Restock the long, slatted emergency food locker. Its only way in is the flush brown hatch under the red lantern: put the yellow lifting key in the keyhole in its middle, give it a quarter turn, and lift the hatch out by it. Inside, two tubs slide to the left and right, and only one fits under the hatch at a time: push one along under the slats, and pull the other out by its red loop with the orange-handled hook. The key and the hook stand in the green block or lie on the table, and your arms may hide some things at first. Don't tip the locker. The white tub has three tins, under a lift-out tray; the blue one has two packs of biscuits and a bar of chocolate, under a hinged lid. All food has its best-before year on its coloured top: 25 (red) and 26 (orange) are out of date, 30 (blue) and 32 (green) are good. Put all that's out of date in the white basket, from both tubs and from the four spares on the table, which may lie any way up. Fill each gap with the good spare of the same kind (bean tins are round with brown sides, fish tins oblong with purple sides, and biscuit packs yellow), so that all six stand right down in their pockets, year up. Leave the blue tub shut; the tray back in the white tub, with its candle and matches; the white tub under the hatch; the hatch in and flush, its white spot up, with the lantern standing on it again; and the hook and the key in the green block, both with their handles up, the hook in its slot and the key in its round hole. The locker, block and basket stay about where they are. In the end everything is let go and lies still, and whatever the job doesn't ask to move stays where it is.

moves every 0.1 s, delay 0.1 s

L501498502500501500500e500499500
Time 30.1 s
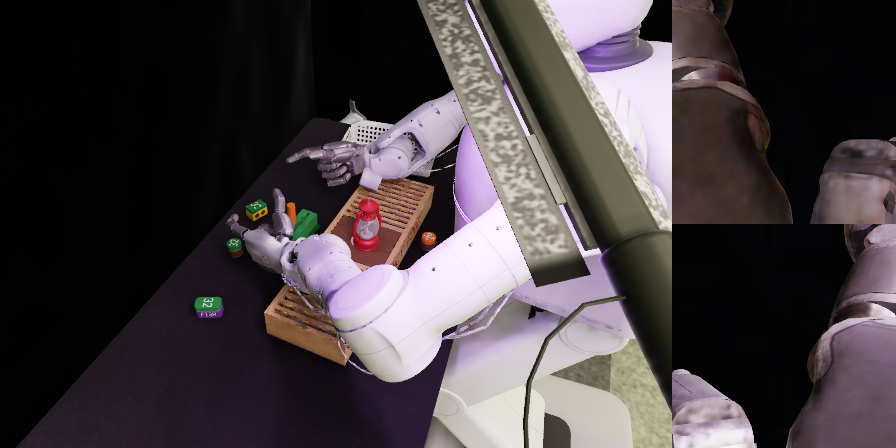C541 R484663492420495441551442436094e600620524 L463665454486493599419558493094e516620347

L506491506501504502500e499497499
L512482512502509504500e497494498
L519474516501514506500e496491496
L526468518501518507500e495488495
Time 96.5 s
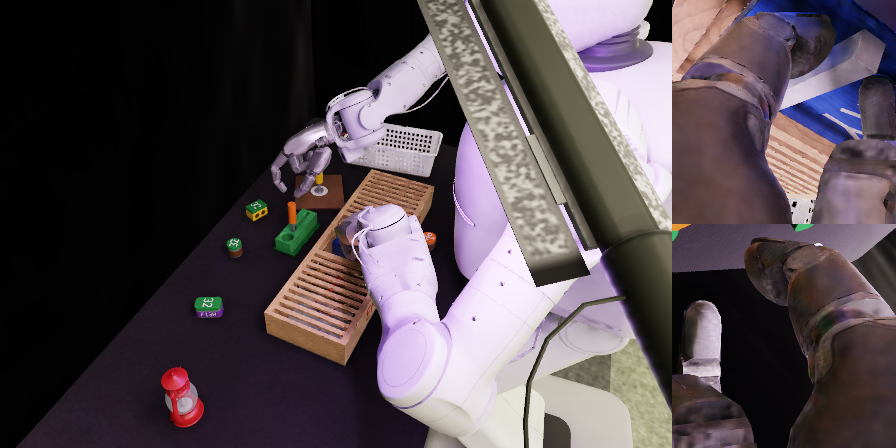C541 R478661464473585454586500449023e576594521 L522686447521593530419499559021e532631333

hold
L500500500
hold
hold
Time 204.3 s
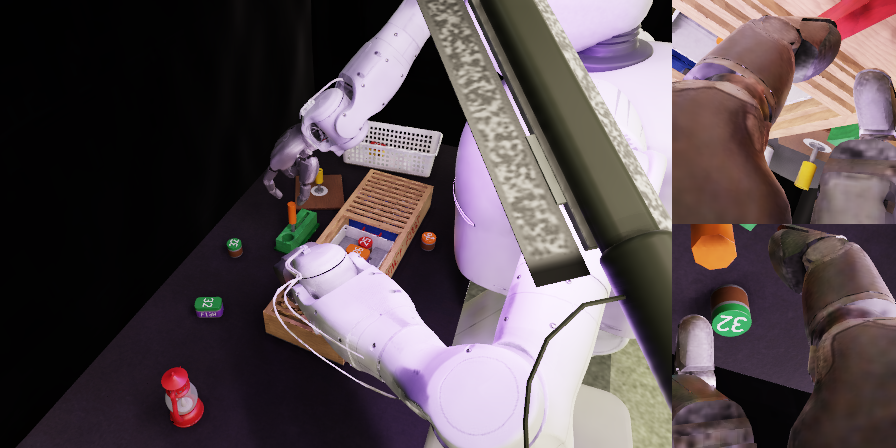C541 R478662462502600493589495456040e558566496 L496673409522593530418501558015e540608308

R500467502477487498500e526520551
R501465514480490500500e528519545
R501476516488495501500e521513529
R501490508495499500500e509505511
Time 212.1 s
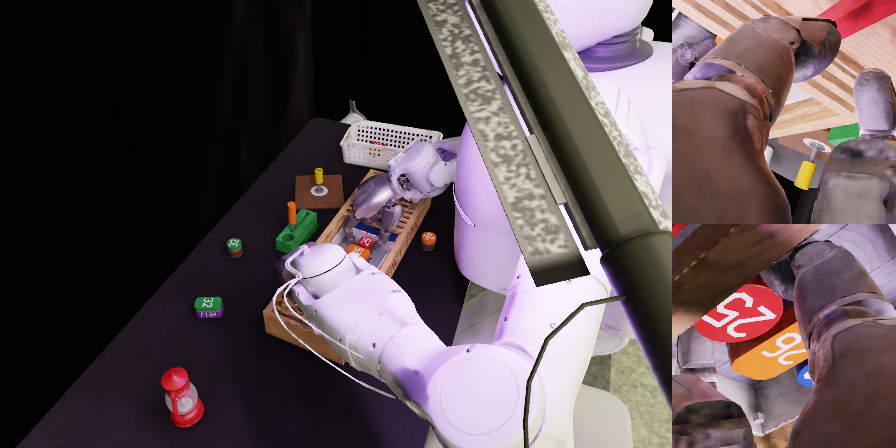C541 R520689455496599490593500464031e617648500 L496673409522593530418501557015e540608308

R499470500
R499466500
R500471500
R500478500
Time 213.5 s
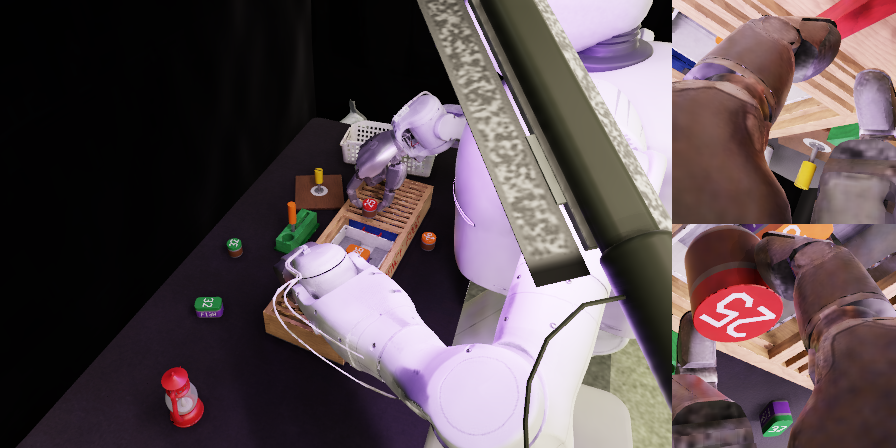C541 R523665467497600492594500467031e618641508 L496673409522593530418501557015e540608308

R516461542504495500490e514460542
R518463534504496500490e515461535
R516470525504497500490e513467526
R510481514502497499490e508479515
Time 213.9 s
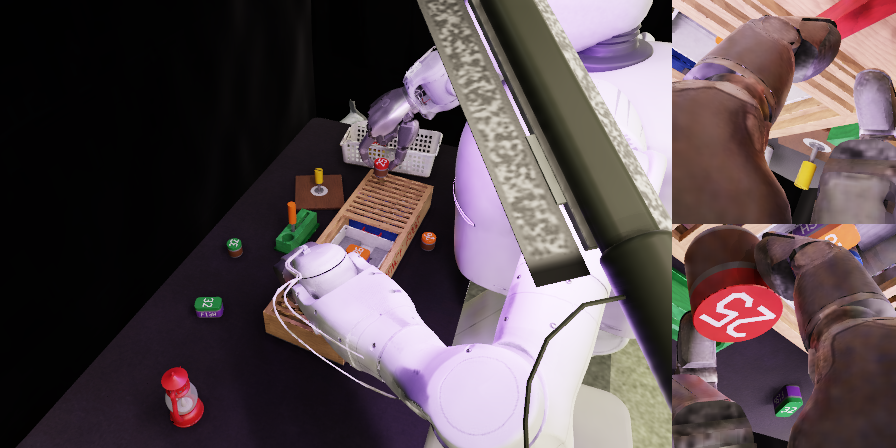C541 R530650481497600497596502473031e623628522 L496673409522593530418501557015e540608308

R504492505e502492505
R501499501
R501500499
hold
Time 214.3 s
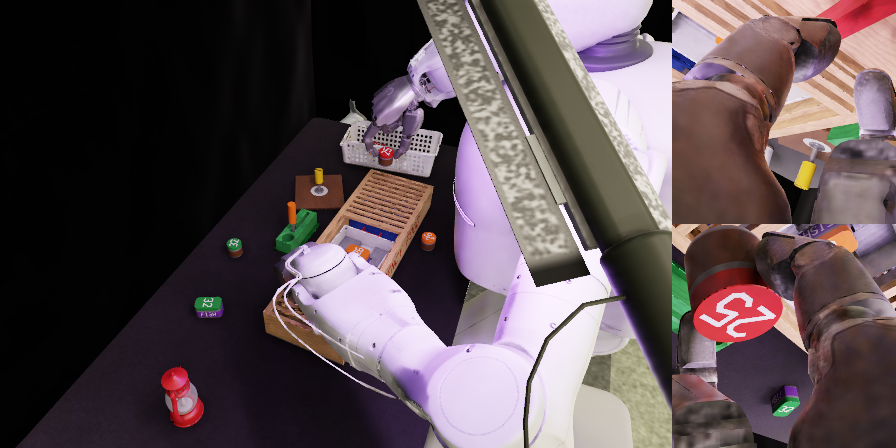C541 R531648483498600497597501474031e624624525 L496673409522593530418501557015e540608308

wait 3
R501504505501501499490e502497502
R503514520504504497490e507486508
R507524540508508495490e514473514
R514531561511511493490e521461517
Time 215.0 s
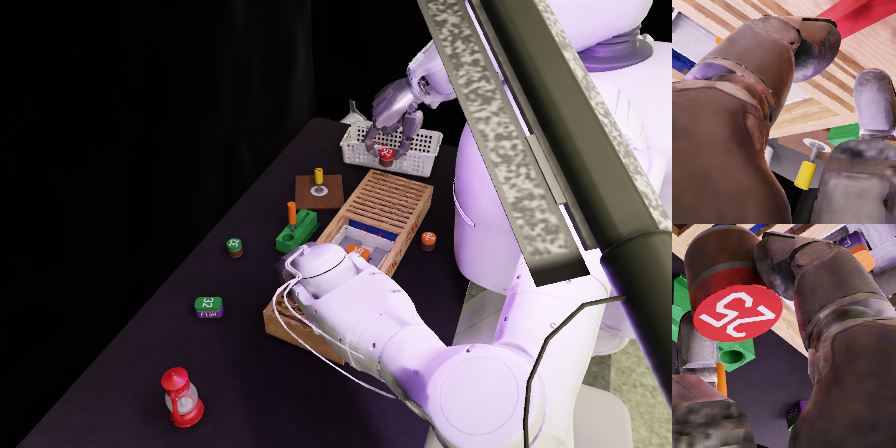C541 R533654491503600503595499469031e628617527 L496673409522593530418501557016e540608308

R523532578513514492490e526453516
R533528589514516493490e528449512
R541520593514517494490e529450506
R544511586513516495490e526456501
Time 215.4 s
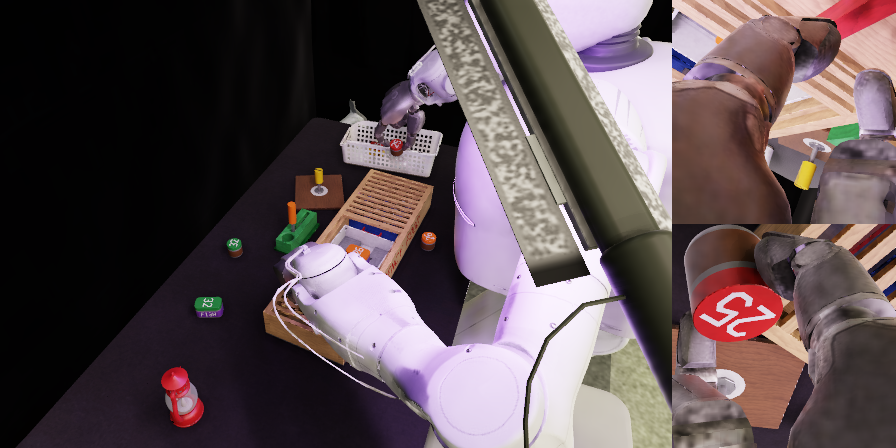C541 R546666527516597520585497447031e637600532 L496673409522593530418501557016e540608308

R539503569511513496490e520465498
R525499543507508498490e512479498
R510499517503503500490e505492499
R502500503
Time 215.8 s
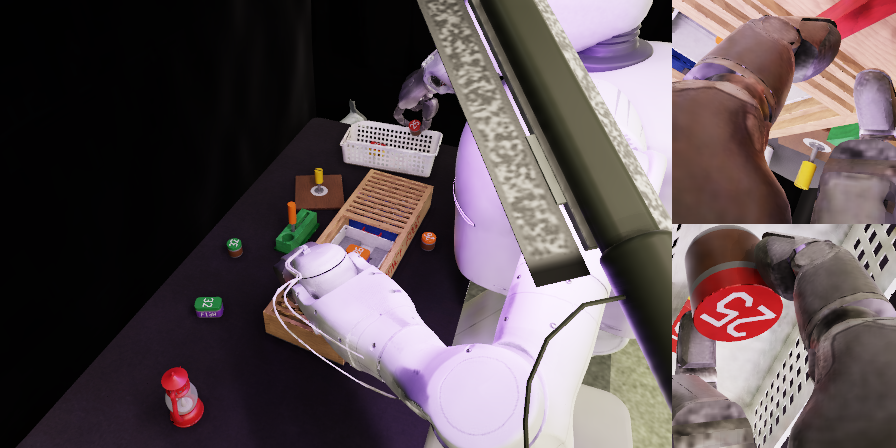C541 R557667546522593528577500437031e643589532 L496673409522593530418501557016e540608308

hold
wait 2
R498523502e493512501
R498567502e482535502
R501578496e481540500
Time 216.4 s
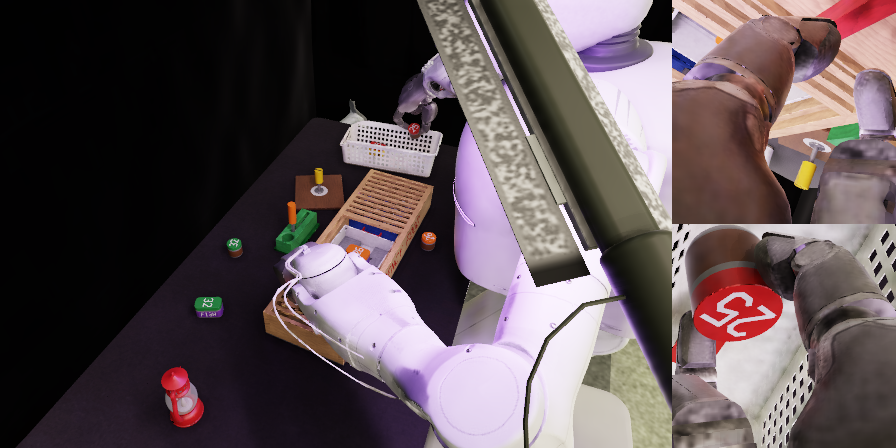C541 R556680548522593529578501437031e642593532 L496673409522593530418501557016e540608308

R502541494e490521499
R500508498
hold
hold
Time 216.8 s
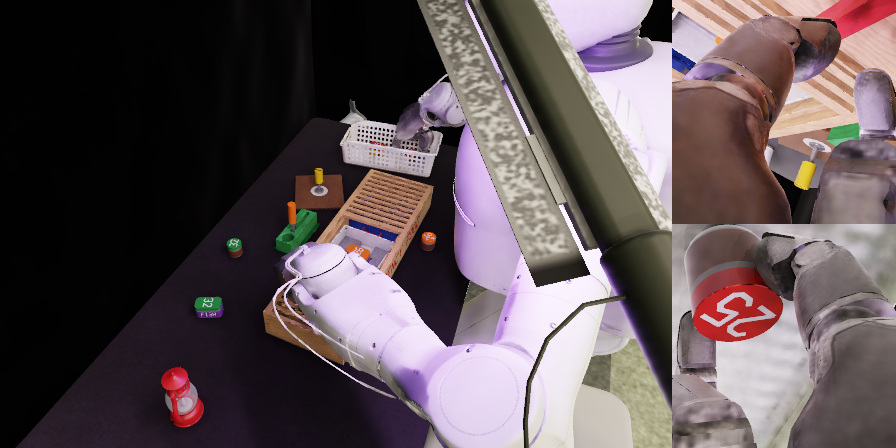C541 R557690546522593528578500437031e638600532 L496673409522593530418501557016e540608308

hold
R500500500500500500514
R500500500500500500514
R500500500500500500510
hold
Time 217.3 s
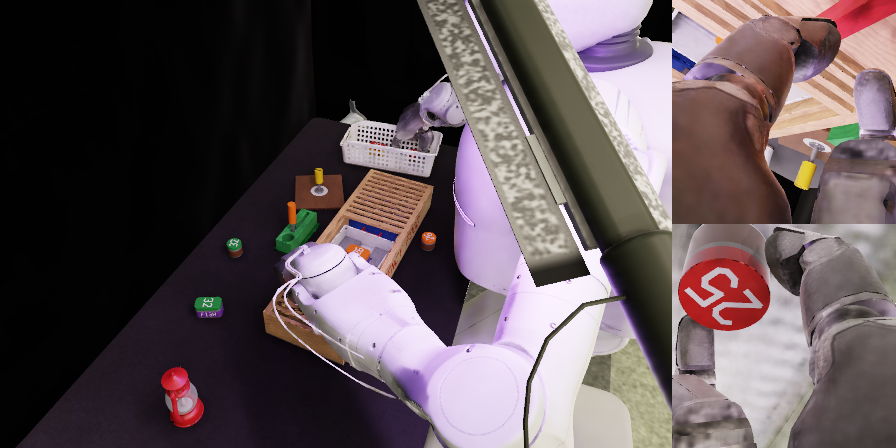C541 R557690546522593528578500437039e638600532 L496673409522593530418501557016e540608308

hold
hold
hold
R500487500
R500473500
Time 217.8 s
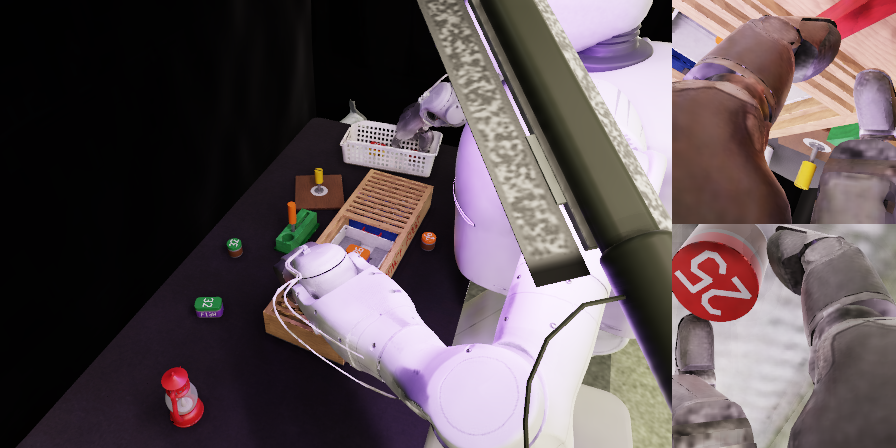C541 R557688546522593528578500437039e639598532 L496673409522593530418501557016e540608308

R501464501500500500507
R501461500500500500507
R500467500500500500518
R500475500500500500516
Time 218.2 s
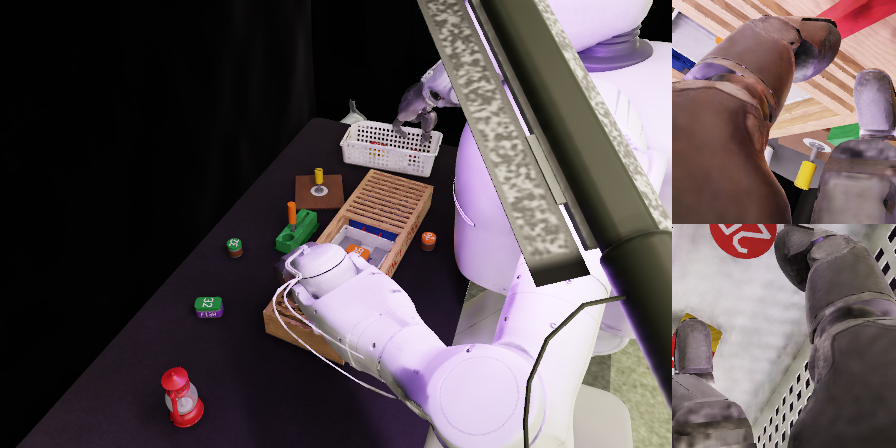C541 R557673546522593528578501437052e642592532 L496673409522593530418501557016e540608308

R501488500499500499509
R501497500
hold
hold
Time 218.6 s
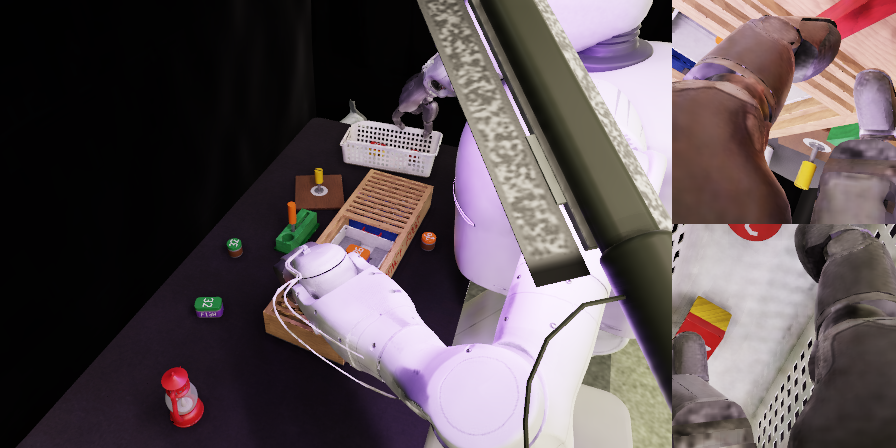C541 R557670546523593528578500437059e643591532 L496673409522593530418501557016e540608308

hold
R491499485497497501500e496505501
R470493447491491503500e487519502
R452482407484484506500e477536502
R451467385480480508500e471546498
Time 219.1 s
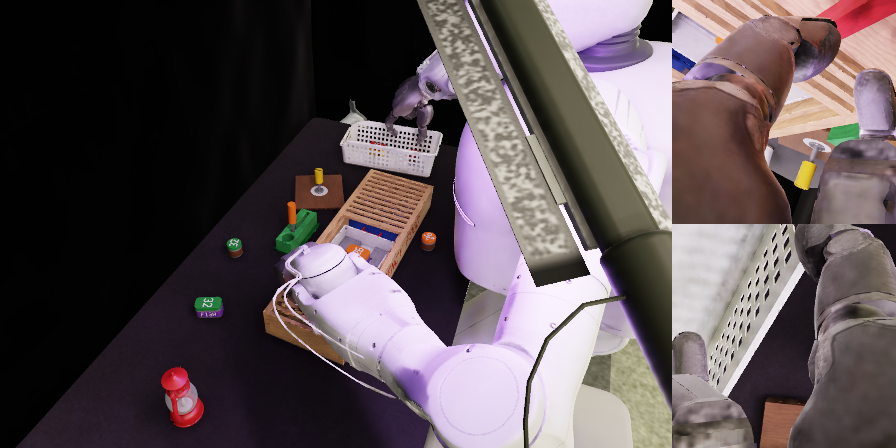C541 R545666525515597518585496448059e638598532 L496673409522593530418501557016e540608308

R464457387480479508500e471548493
R480457410484482507500e475541490
R492470446490488505500e485526492
R497488480496496503500e494510496
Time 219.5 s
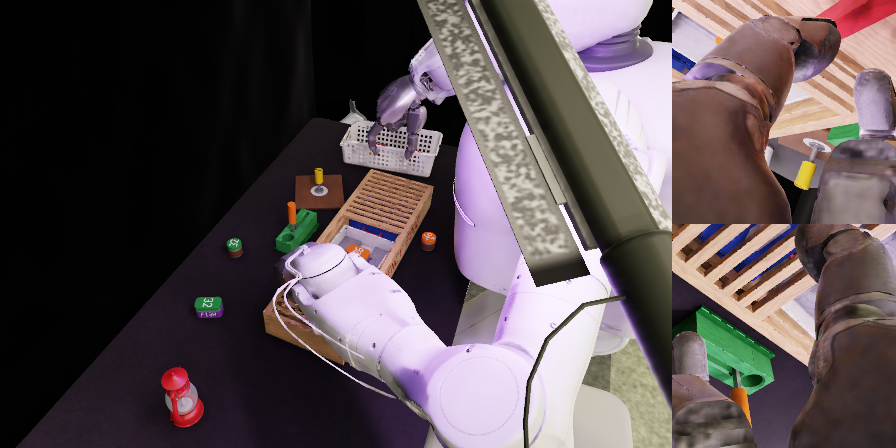C541 R535650488503600497596496472059e629612530 L496673409522593530418501557016e540608308

R500498496
hold
hold
hold
